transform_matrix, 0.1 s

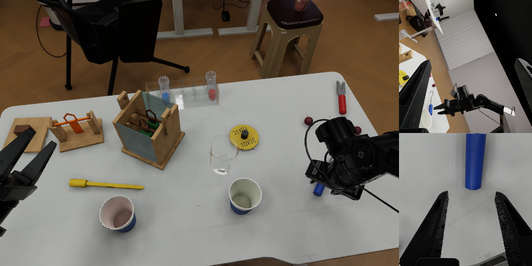R 275 -333 56, 15 -11 -98, -65 -76 -1, 47. L 329 228 324, 75 -62 21, -36 -12 93, 85. Camera 74 13 688, 54 -9 -84, -16 -99 0
right matrix: 0.749 -0.646 0.147 0.275 -0.637 -0.763 -0.106 -0.333 0.181 -0.014 -0.983 0.056; gripper: 0.047
left matrix: 0.554 -0.357 0.752 0.329 0.771 -0.120 -0.625 0.228 0.313 0.926 0.208 0.324; gripper: 0.085

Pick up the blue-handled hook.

right matrix: 0.743 -0.656 0.133 0.278 -0.647 -0.755 -0.109 -0.340 0.172 -0.005 -0.985 0.026; gripper: 0.046
left matrix: 0.533 -0.439 0.723 0.330 0.715 -0.223 -0.663 0.217 0.453 0.870 0.195 0.321
